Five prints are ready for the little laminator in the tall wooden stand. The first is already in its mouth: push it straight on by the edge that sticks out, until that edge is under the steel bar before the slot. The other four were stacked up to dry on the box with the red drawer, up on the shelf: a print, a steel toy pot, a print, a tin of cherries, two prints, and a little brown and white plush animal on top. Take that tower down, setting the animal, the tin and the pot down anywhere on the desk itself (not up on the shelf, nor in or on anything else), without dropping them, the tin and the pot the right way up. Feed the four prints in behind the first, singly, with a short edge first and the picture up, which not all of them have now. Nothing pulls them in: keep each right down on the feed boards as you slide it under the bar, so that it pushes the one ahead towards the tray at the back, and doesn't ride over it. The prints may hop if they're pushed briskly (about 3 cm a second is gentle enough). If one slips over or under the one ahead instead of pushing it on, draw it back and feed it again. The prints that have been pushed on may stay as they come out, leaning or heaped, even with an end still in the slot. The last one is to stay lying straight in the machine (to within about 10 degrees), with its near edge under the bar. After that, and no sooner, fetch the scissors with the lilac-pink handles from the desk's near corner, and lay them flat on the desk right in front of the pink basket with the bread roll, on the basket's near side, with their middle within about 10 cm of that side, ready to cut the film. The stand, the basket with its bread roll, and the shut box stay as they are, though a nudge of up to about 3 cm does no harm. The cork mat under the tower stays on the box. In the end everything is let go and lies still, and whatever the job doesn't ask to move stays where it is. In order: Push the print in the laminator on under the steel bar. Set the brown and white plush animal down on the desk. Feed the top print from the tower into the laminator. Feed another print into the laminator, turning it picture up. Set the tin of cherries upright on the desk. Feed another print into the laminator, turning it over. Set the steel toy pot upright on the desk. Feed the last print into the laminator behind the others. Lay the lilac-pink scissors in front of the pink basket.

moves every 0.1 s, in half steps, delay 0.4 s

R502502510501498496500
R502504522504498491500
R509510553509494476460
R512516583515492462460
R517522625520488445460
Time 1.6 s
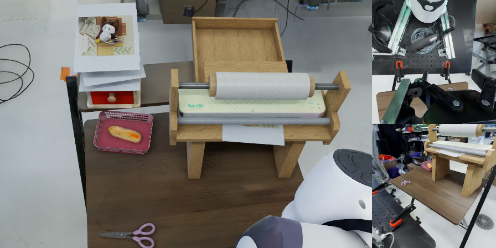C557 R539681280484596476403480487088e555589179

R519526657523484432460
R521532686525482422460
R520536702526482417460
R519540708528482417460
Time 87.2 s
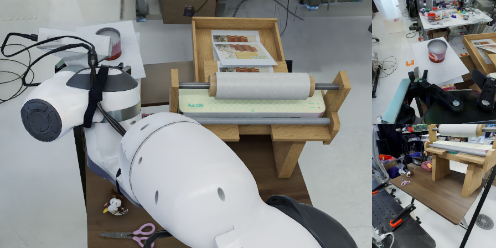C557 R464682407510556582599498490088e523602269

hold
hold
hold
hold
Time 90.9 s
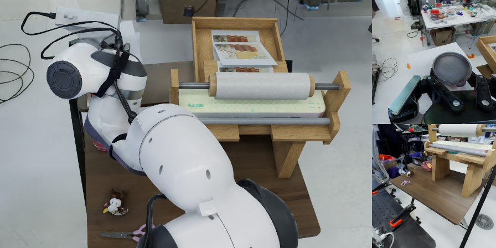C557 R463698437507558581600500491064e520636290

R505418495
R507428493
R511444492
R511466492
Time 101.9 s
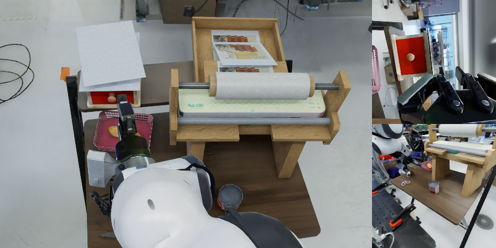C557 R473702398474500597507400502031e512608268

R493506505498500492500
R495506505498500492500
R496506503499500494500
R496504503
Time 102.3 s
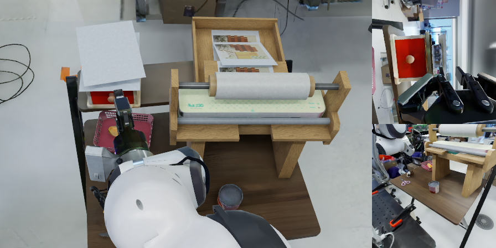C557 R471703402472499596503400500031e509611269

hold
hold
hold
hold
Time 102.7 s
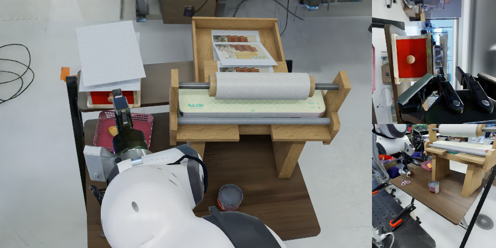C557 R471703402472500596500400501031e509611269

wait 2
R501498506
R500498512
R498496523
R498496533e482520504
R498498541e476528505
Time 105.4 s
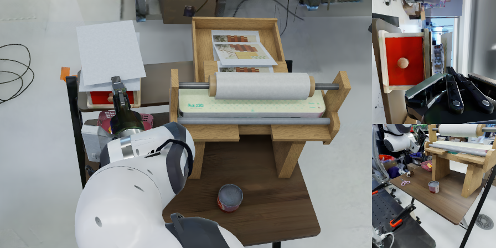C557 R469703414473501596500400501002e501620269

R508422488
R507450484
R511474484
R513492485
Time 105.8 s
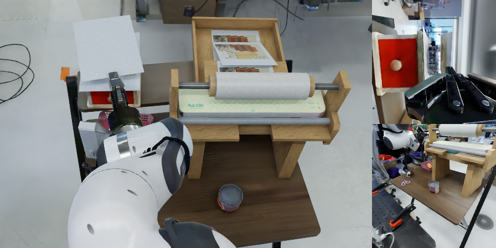C557 R468697414473500596499400500002e499619267

R513498485
R511496486
R511494486
R510492488
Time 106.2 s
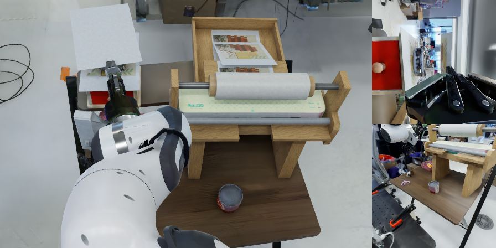C557 R467689414473500596500400500002e499616264

R506492489
R500494492
R497496495
R496500499
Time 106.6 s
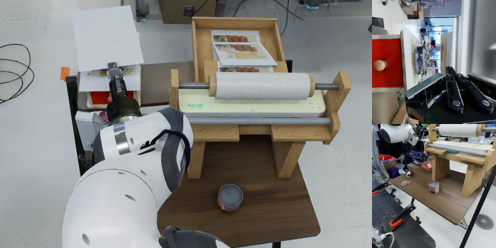C557 R468690414473501596500400501002e500615264

R496502501
R498502502
R501502504
R501500504
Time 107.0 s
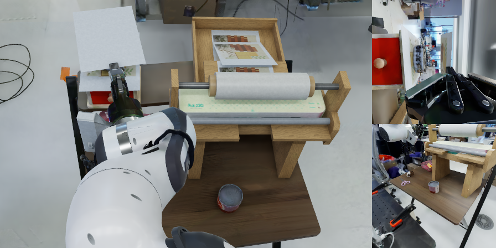C557 R469689412473501596500400501002e501613263

R501500504
R501500504
R501500504
R501500504
R501498494501502504498
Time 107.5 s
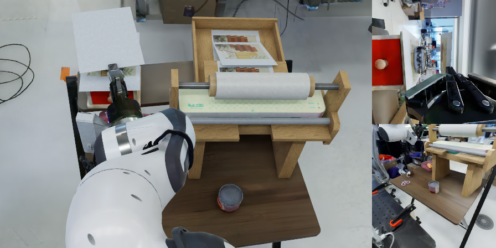C557 R468689412473501596500400501002e501613263

R503498483500504508498
R505494452498512523498
R509488423497518535498
R510480378496528552498
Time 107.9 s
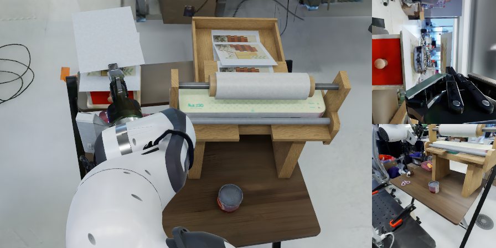C557 R469689412473501596500400501002e501613263

R514472342494532562498e522416404
R520470315492536575498e536404393
R527470297490538585498
R538480299492536595498
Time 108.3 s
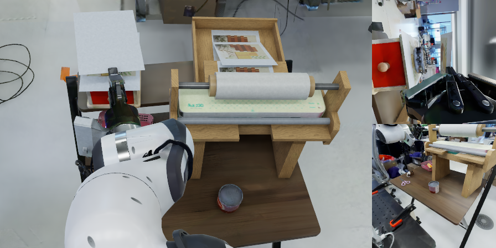C557 R469689408478498597509400500002e501610260

R545488306494532601498
R552504320499526610498
R556516332505522617498
R559530344509516627498
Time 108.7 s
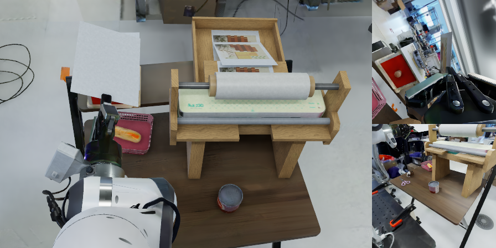C557 R468685384496496600543410498002e504600248

R558540350514514632498
R565544363517512637498
R571544376519510639498
R588540399520508641498
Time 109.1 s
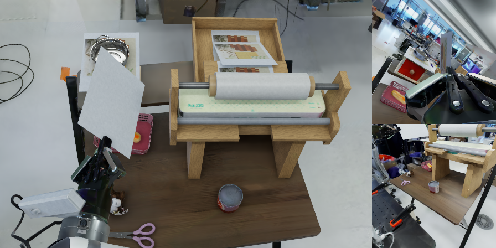C557 R471686357510498599582444490002e510592238

R604536416520508643498
R625532441522506642498
R640528458523506644498
R649526470522504642498
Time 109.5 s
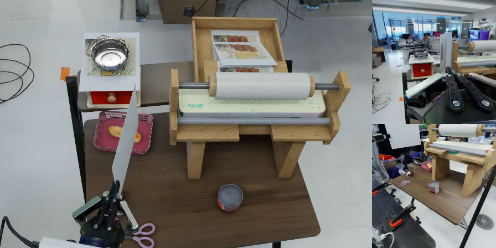C557 R478694337515499599599507485002e512590234

R654526484522502640498
R660522495519500625498
R663520500516498611498
R667518508511494586498
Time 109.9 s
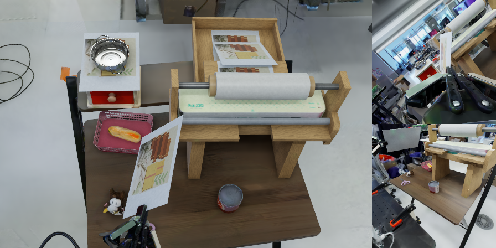C557 R494700328517499599573567488002e515588233

R668516514507492564498
R671514521503488544498
R675514527502486530498
R664512527500488520498
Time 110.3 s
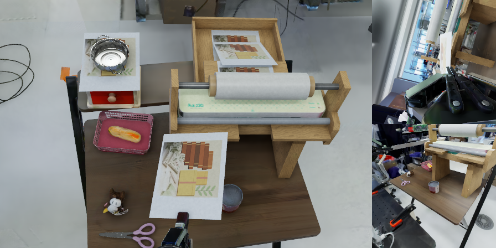C557 R512703327515500599530595496002e519587235

R652514525501490514498e453544562
R617518524500492510498
R584520524499492506498
R546530526494490501498e352584523
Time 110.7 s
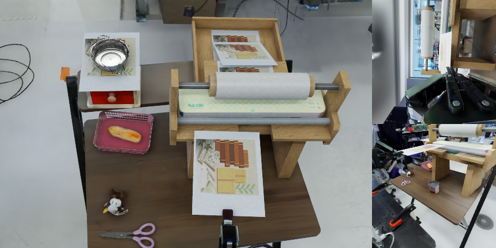C557 R535706330507500600507600499002e525587243

R522536530490492500498e358582512
R513532532490494500498
R514528532492498500498
R522512528e423550493
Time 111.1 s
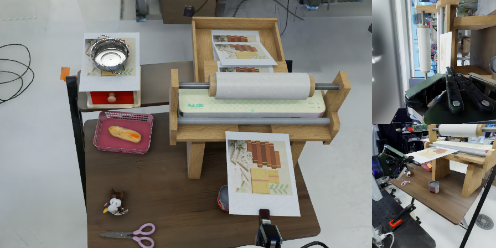C557 R555709332504502600500600498002e522591251

R525506524498506500498e443538491
R522502520498506500498
R522500518498506500498
R522500516498508502498
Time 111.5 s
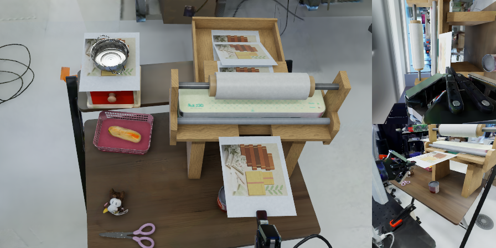C557 R554714333498507600501600493002e509599252

R522500516498508502498
R519500515498506500498
R516502509
R511502504
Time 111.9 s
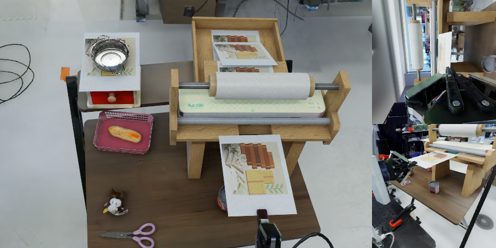C557 R555714334497507600501600493002e505602252

R506502499
R504502497
R501502496
R501500496
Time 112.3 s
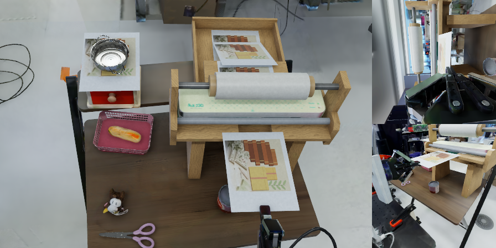C557 R557714336500507600501600493002e503603251

R501500496
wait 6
R500500500
R499500504
R498500511e466522484
R498500519500502502499e453532479
R495500525
R492502530
R493502536500498500498e433558479
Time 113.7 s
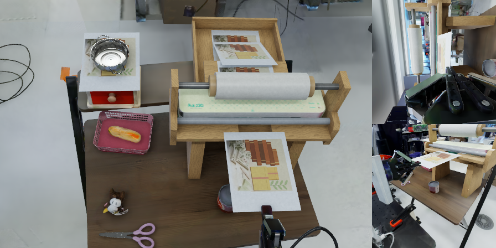C557 R558714336500508600501600492002e502604251

R493502538e430564477
R490502541
R487504539
R487504539e435572480
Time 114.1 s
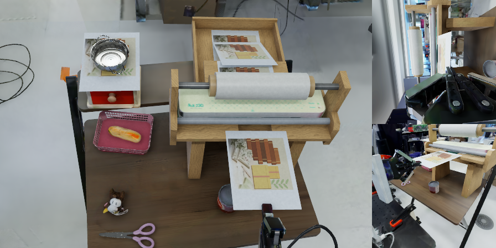C557 R558714338503508600500600492002e498605249

R488504541e437572480
R486504542
R483504540
R483504540e447570482
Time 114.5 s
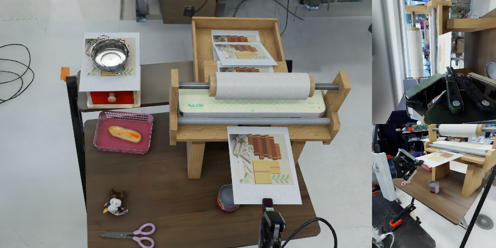C557 R559714341504508600500600492002e492610246

R484504542e449570481
R482504542
R480502543
R480504545e459566488
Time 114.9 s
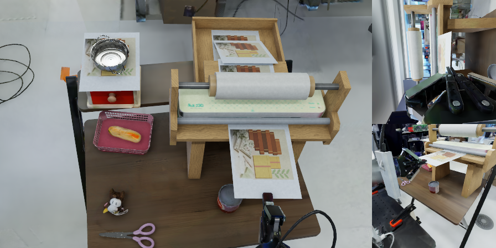C557 R559714344504508600500600492002e487615245

R480504543e461566487
R480504543
R478504543502494500498
R480506543502494500498
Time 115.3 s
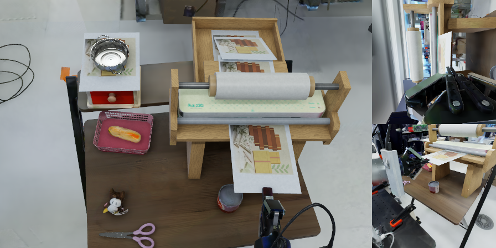C557 R559714347504508600500600492002e483621243

R480506541e470562492
R482504540e469564490
R482506540500494500499
R480506541500492500499
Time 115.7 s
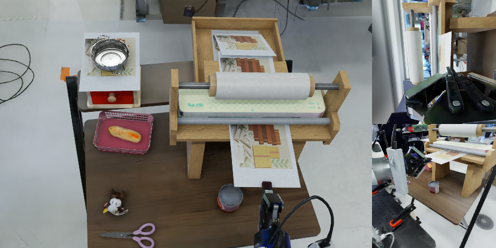C557 R559714350505508600500600492002e480626243

R480506541500492500498
R480506541500492500499e482554500
R480506543500494500499e484550501
R480506543500492500499
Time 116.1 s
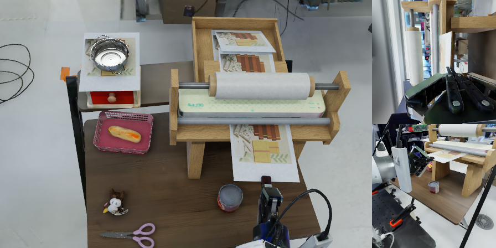C557 R559714354505508600500600492002e478630242

R478506543500492500498
R480506543500492500499
R480506543500492500499
R482506544500492500499
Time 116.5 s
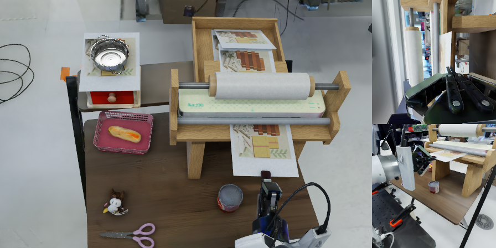C557 R559714358505508600500600492002e477634242

R483506546500492500499e498534519
R484506554500492500499e499534525
R485506560500492500499
R485506566502492500499
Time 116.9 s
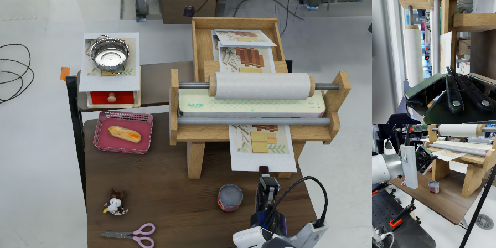C557 R558714361505507600500600492002e476637243

R485506570502492502499
R486506574502492502499
R486504574502492500499
R486504574502494500499
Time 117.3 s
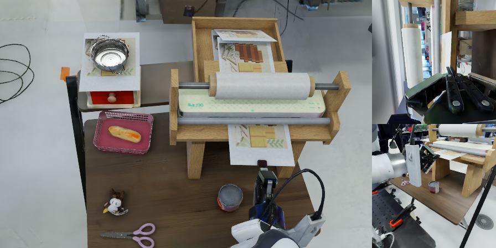C557 R558714365505507600500600493002e476639245

R486504574502494500499
R484504573502492500499
R484502573502492500499
R487502566502492498499e508536531
